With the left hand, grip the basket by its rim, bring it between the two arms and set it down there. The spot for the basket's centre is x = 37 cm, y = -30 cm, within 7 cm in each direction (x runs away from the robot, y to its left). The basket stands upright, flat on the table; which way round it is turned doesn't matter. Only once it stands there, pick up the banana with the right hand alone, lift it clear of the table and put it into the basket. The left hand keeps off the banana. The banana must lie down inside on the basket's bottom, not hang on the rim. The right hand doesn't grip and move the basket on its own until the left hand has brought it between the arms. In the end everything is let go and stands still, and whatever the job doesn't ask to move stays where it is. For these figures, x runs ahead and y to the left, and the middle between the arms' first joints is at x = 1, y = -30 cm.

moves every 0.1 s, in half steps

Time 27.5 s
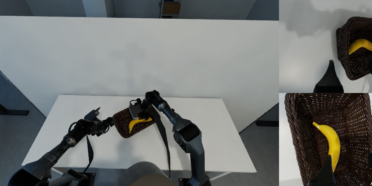C550 R503697366466593512461474588062 L460694342527588539579456543065

hold
hold
hold
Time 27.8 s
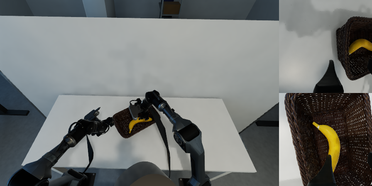C550 R503697366466593512461474588062 L460694342527588539579456543065

done
